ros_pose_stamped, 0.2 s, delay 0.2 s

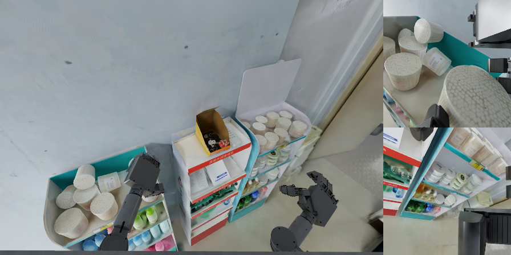R 422 -455 109, 72 16 -67, -17 98 5, 124, tips -60 -28 152, -102 -169 146, -78 -190 142, -6 -90 64. L 427 213 176, 9 50 -86, 95 21 22, 79, tips -57 70 137, -82 170 130, -49 175 130, -11 105 32. Base. Camera 55 1 778, 75 0 -66, 0 -100 0
right_pose: {position: {x: 0.4216, y: -0.4554, z: 0.1089}, orientation: {x: -0.070, y: 0.912, z: 0.059, w: 0.399}}
right_gripper: {position: 0.1239}
right_thumb: {thumb_x: -0.0604, thumb_y: -0.0283, thumb_z: 0.1519}
right_index: {index_x: -0.1023, index_y: -0.1688, index_z: 0.1462}
right_middle: {middle_x: -0.0785, middle_y: -0.1900, middle_z: 0.1422}
right_ring: {ring_x: -0.0056, ring_y: -0.0898, ring_z: 0.0638}
left_pose: {position: {x: 0.4272, y: 0.2127, z: 0.1758}, orientation: {x: -0.580, y: -0.770, z: -0.237, w: 0.121}}
left_gripper: {position: 0.0786}
left_thumb: {thumb_x: -0.0574, thumb_y: 0.0699, thumb_z: 0.1373}
left_index: {index_x: -0.0817, index_y: 0.1702, index_z: 0.1302}
left_middle: {middle_x: -0.0487, middle_y: 0.1751, middle_z: 0.1301}
left_ring: {ring_x: -0.0110, ring_y: 0.1048, ring_z: 0.0324}
base: {forward: 0.0000, left: 0.0000, turn_left: 0.000}

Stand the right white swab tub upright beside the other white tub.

right_pose: {position: {x: 0.4218, y: -0.4553, z: 0.1089}, orientation: {x: -0.070, y: 0.912, z: 0.059, w: 0.399}}
right_gripper: {position: 0.1240}
right_thumb: {thumb_x: -0.0604, thumb_y: -0.0284, thumb_z: 0.1519}
right_index: {index_x: -0.1029, index_y: -0.1696, index_z: 0.1460}
right_middle: {middle_x: -0.0785, middle_y: -0.1901, middle_z: 0.1421}
left_pose: {position: {x: 0.4102, y: 0.2586, z: 0.1836}, orientation: {x: -0.578, y: -0.773, z: -0.234, w: 0.118}}
left_gripper: {position: 0.0621}
left_thumb: {thumb_x: -0.0575, thumb_y: 0.0699, thumb_z: 0.1373}
left_ring: {ring_x: -0.0110, ring_y: 0.1048, ring_z: 0.0322}
base: {forward: -0.0001, left: 0.0000, turn_left: 0.000}
